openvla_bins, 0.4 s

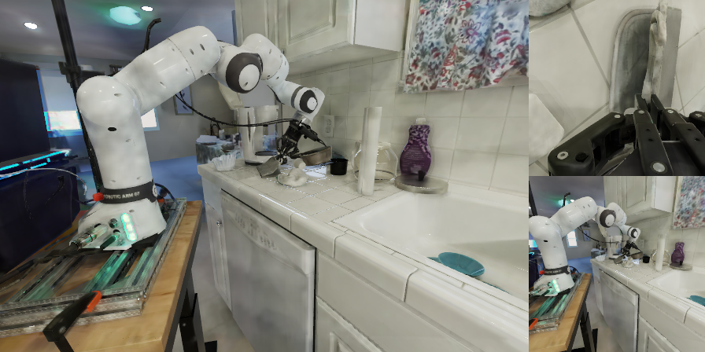R 69 -82 1091, -50 85 16, -85 -45 -26, 9. Camera 289, -5 -96 -28

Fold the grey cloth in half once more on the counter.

128 128 128 128 128 127 88
